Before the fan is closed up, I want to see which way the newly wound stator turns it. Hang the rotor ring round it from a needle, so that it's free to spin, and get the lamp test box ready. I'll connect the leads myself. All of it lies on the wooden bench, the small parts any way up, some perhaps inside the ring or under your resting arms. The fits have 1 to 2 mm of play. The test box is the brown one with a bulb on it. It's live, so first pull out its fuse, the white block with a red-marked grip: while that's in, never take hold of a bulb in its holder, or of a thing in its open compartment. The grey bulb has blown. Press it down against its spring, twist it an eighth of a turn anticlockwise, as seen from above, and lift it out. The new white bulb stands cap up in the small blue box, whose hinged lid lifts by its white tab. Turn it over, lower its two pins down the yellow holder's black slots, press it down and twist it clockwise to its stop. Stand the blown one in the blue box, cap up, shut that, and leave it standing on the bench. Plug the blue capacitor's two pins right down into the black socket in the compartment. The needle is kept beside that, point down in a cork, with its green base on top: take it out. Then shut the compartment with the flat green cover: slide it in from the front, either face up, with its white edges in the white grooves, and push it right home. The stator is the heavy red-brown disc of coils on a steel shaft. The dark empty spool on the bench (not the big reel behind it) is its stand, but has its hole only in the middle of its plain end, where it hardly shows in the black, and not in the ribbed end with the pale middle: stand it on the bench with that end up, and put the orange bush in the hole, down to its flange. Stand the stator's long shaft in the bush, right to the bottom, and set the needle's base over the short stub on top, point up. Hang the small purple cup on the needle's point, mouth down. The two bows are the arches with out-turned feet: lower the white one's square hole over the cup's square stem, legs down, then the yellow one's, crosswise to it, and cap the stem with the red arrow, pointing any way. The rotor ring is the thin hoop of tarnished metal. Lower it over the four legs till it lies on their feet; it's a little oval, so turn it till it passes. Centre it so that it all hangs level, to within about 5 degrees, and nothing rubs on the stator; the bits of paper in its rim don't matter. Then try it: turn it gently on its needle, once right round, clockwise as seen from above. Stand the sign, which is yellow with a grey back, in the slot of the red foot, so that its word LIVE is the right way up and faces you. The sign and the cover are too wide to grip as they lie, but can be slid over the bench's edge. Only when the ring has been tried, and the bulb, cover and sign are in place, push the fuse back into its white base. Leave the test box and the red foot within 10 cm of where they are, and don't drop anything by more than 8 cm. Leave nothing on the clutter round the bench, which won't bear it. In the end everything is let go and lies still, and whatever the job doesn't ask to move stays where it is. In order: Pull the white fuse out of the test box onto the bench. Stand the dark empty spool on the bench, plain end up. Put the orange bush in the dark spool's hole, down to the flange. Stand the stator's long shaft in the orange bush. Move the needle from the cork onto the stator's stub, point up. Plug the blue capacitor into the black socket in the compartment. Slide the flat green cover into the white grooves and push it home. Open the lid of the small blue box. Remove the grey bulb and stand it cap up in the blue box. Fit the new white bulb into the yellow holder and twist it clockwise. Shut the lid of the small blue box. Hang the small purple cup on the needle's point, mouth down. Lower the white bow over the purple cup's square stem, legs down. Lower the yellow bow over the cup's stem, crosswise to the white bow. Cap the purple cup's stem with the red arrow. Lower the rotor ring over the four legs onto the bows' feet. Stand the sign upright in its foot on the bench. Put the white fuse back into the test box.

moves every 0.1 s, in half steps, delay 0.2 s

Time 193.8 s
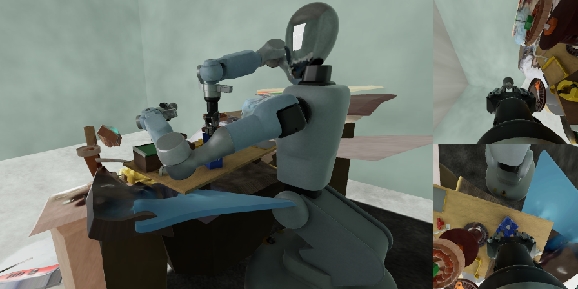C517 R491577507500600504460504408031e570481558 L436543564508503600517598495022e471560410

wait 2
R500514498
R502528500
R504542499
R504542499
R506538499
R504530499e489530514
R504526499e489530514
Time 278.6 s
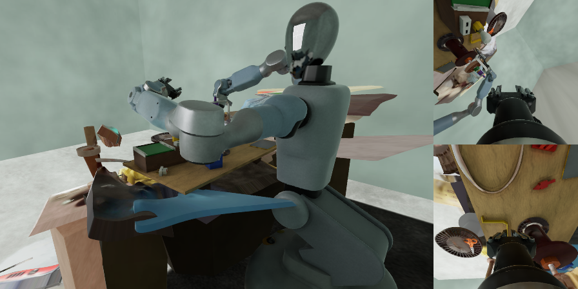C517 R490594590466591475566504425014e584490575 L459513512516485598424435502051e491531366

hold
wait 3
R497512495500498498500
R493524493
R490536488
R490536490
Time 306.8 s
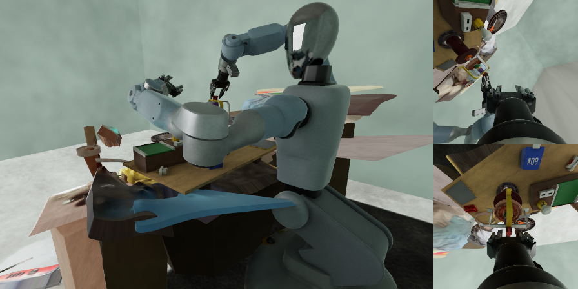C517 R492534564477576561408504461046e603453541 L460510509516484597424436502051e494532363

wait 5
R506484489 L483504481499498496500
R510470477 L467508461495494493500
R512452466 L452510450493490493500
R516442460 L456504453495490495500
R509458473 L471500470497494495500
R507478520494504501474 L488496488
R512492557488508498474 L498496498
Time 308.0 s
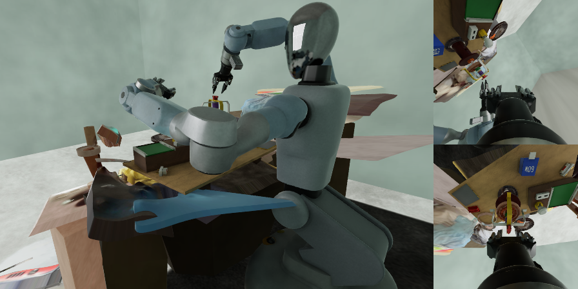C517 R496525557477576561408504461046e606452539 L452512500510488599420440501051e497534361

R511494563488510498482e511506518
R507506558488510498495e504504513
R506510566488510500500
R507516574484510499500
R503512549490506500500
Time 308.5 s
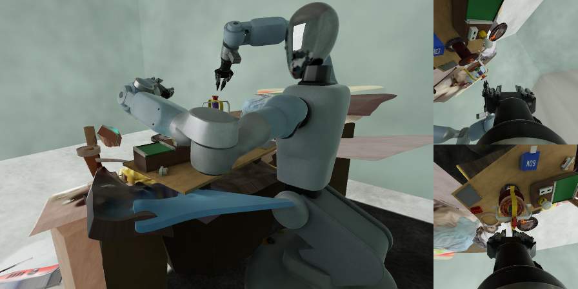C517 R498525573483583553405502468021e608453544 L452512500510488599420440501051e497534360

R502520543492506501500e500506512
R503532549487506502500e497508516
R506540566486510499500
R504526545492508501500
R499532538492506501500
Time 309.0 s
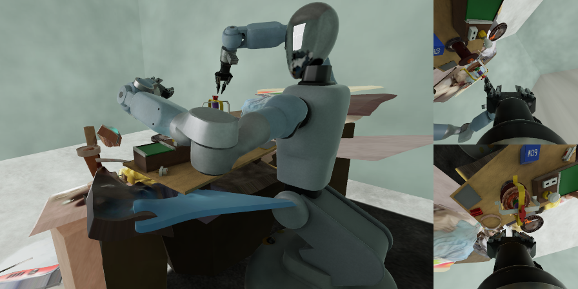C517 R499531586486588545404499473021e607457550 L452512500510488599420440501051e497534360

R500540545492506501500
R504554558490508498500
R501536537494506499500
R498536534494506499500e482512511
R494544542494506497500e473516513
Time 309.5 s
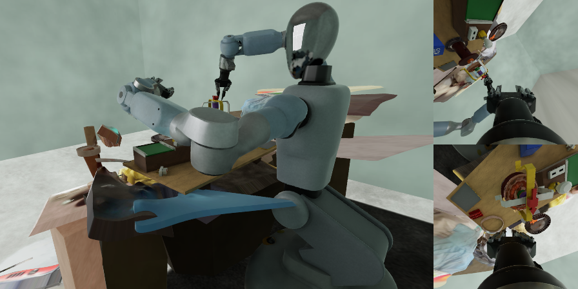C517 R499542597488591540402497479021e604462558 L452512500510488599420440501051e497534360

R497558550493508495500
R496538534496504497500
R496536534496504497500
R493546539494506497500
R493560550495508495500
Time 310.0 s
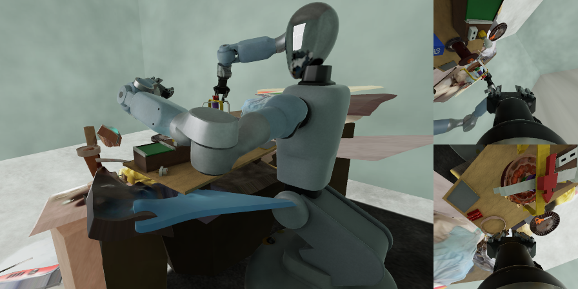C517 R498551605492593536402498482021e599466562 L452512500510488599420440501051e497534360

R494538533496504497500
R494536531496506499500
R492546541496508499500
R495560548494508497500
R496540532494506499500
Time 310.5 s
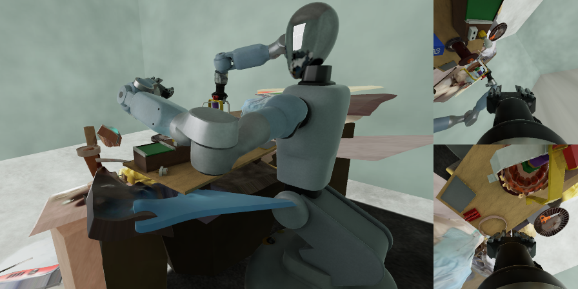C517 R496566616497595532401500489021e592474567 L452512500510488599420440501051e497534360

R496536534494508501500
R492544541491508502500
R495558550489510502500
R497538536494508501500
R497536536493508503500
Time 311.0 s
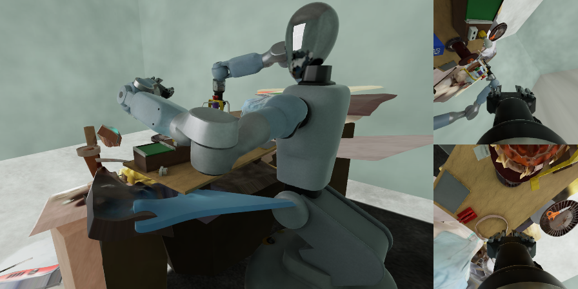C517 R495577626498597525400500495021e586484572 L452512500510488599420440501051e497534360

R493540537491510504500
R499546540491510504500
R498536532493508503500e490546521
R498522522495506503500
R497518516495504503500
